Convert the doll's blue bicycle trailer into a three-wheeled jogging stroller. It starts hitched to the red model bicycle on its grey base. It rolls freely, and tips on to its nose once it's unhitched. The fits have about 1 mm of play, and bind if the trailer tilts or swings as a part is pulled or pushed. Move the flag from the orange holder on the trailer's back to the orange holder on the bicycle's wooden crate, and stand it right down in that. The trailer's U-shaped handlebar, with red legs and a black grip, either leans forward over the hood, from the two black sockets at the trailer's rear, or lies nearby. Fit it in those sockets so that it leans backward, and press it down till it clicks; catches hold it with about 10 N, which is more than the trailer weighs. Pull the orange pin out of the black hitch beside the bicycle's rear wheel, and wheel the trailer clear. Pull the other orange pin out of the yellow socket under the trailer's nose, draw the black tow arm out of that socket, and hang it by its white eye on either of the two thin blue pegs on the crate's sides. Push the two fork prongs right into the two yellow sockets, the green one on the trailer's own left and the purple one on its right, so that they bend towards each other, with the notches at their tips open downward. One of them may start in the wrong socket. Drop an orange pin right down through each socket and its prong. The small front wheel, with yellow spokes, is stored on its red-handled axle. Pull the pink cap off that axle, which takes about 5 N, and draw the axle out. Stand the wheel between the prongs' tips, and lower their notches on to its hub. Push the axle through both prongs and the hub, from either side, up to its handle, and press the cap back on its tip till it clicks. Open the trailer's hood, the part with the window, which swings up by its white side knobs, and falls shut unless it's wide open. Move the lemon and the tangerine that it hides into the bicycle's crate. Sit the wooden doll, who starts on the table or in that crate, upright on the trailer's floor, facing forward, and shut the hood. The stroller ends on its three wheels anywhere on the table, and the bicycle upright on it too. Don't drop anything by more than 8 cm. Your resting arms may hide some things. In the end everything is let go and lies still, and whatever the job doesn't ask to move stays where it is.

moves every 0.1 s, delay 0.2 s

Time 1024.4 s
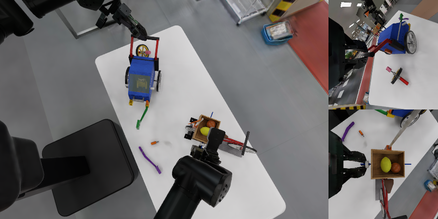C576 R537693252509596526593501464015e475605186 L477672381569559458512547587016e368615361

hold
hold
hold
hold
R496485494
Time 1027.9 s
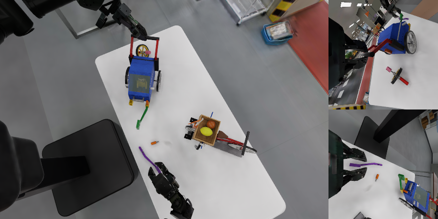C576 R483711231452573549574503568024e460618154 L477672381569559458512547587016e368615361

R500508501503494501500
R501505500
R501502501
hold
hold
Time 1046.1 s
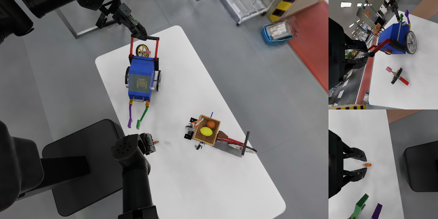C576 R482717258516599504472501596027e477591194 L477672381569559458512547587016e368615361

R500508501
R500508501
R500507502
R500507502
R500505502
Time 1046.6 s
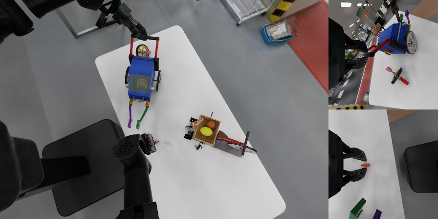C576 R482721258516599504472501596027e477594196 L477672381569559458512547587016e368615361

R500503501
hold
hold
hold
hold
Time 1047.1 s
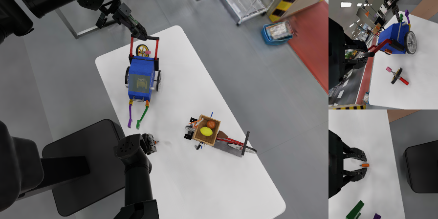C576 R482723258516599504472501596027e477595197 L477672381569559458512547587016e368615361

hold
hold
R500499501500501500473
R500499500500501500473
R500500500500500500481
R499500500500500500488
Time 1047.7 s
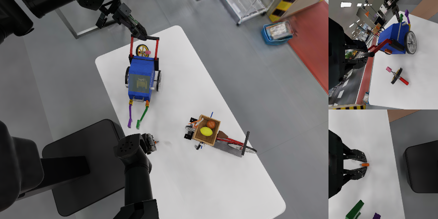C576 R482723258516599504472501596016e477595196 L477672381569559458512547587016e368615361

R500500500500500500488
R500500500500500500488
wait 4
R499481501501501500490
R499462502
R499457510506507503490
R495462515511513505490
R492468515512515506490
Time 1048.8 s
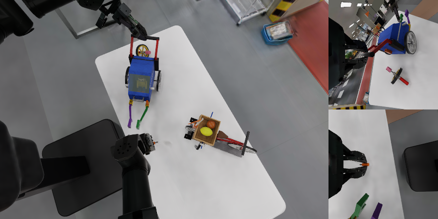C576 R481715258515599505474499597012e477591193 L477672381569559458512547587016e368615361

R490471516512514506490
R492472516512515505490e497504472
R491472515512515506490e497506473
R488476514512515507490
R490477515512514506490
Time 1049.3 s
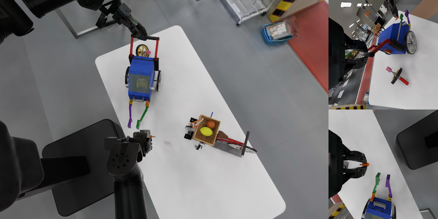C576 R477699266509597522502477597012e477588180 L477672381569559458512547587016e368615361

R489480514512514506490
R489482514512514506490
R488485514512514507490
R489487514512515507490
R489490513511515506490
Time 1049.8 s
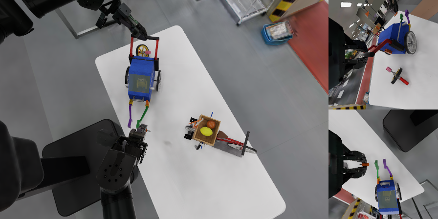C576 R473689273507591541530459586012e475593171 L477672381569559458512547587016e368615361

R488492513511514506490
R488494513511514507490
R489495513511514507490
R489496513512514507490
R488498513512514507490e488534495
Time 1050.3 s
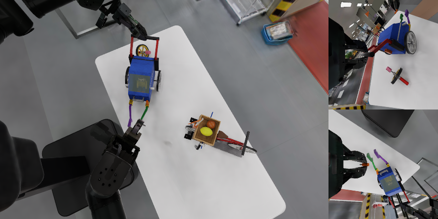C576 R468684281511581557556447564012e472602167 L477672381569559458512547587016e368615361

R488500512511515507490
R487501513511515507490
R487500514511514507490
R487501513511514508490
R488502513512514507490
